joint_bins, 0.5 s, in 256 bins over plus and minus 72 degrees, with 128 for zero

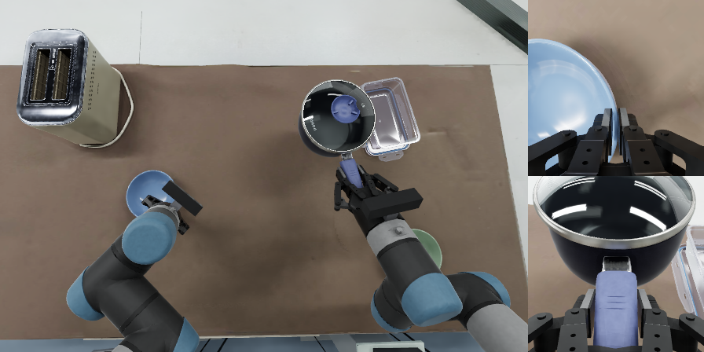R joints -174 -75 132 -202 -85 -4, 563 -195 190, 80 18 -58, 21 -98 0, 31. L joints -223 -76 123 -137 -72 -2, 487 248 57, 20 23 -95, -62 -73 -30, 5. Camera 455 7 757, 18 -2 -98, 0 -100 2

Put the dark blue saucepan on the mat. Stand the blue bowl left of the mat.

152 139 117 129 118 136 1 128 128 128 128 128 128 91
